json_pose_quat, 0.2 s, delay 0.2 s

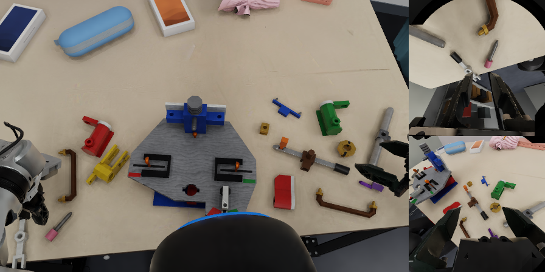R 259 -320 119, 66 52 -54, 51 -84 -19, 80. L 231 320 61, -27 9 -96, -44 -90 4, 32. Camera 37 23 696, 46 -5 -89, -11 -99 0
{"right": {"position": [0.259, -0.320, 0.119], "rotation": [0.207, -0.855, -0.193, -0.436], "gripper": 0.080}, "left": {"position": [0.231, 0.320, 0.061], "rotation": [0.012, -0.964, 0.226, 0.140], "gripper": 0.032}}

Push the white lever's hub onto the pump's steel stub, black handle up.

{"left": {"position": [0.213, 0.348, 0.054], "rotation": [-0.002, -0.989, 0.070, 0.133], "gripper": 0.031}}
